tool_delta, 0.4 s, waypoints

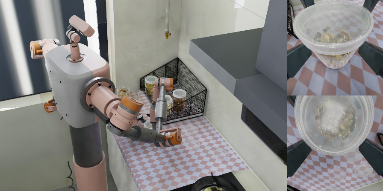R 74 1242 1512, 1 100 -1, 28 0 96, 76. L 18 1275 1523, 81 58 -8, -10 0 -99, 77. Camera 1354, 0 56 83, 100 0 0

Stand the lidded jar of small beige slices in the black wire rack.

R501496501500500517494 L500500500500500500493
